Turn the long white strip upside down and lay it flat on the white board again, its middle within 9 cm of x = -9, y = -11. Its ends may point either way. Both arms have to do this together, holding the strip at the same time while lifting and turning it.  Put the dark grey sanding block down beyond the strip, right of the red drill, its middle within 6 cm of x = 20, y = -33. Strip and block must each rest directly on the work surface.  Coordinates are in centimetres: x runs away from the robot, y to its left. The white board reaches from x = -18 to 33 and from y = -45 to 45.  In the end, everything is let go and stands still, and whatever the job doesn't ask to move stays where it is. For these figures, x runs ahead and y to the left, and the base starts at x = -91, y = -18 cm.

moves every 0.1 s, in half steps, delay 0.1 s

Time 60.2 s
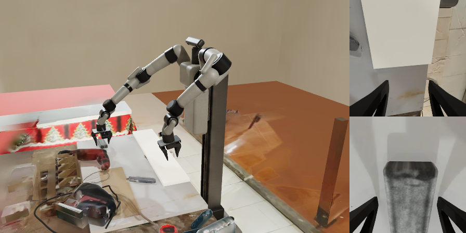C520 R389707691500600500410500457071e452603729 L498678589517598506592482534047e552564597

R521438518496502511500
R539436534494504515500
R564454547495504513500
R570468554496504511500
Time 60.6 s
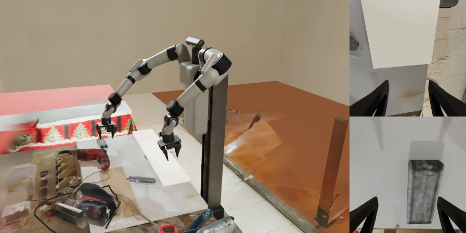C520 R397696692493600496410492456071e454593741 L499678589517598506592482534047e552564597

R574476553496504511500
R577476550496504511500
R573474544496504511500
R568476542496502511500
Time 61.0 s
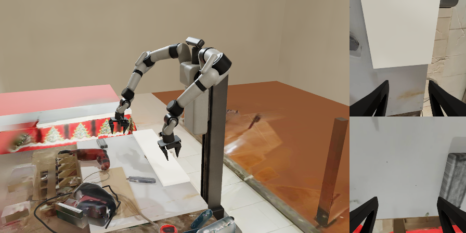C520 R412692700487599493411485457071e459584754 L499678589517598506592482534047e552564597

R546482532497502507500e530482545
R530488524498504506500e522492534
R506494513
R502502507
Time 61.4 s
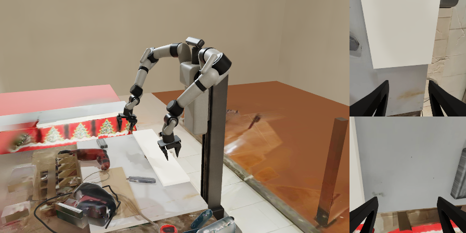C520 R423688705482598491411480458071e464579762 L498678589517598506592482534047e552564597

R497502503
R497502503
R497502503
R497502503
